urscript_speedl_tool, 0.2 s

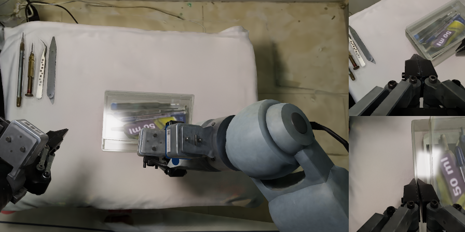R -4 668 50, -50 87 2, 2 -1 100, 3. L -129 550 70, 36 76 53, 83 0 -56, 0. Camera 701, 8 98 18, 100 -8 0

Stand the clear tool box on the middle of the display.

speedl(in_tool([0.003, -0.006, -0.002, 0.00, 0.00, 0.00]), a=5) # right
rq_move(210) # right
speedl(in_tool([0.000, 0.000, 0.000, 0.00, 0.00, 0.00]), a=5) # left
rq_move(255) # left
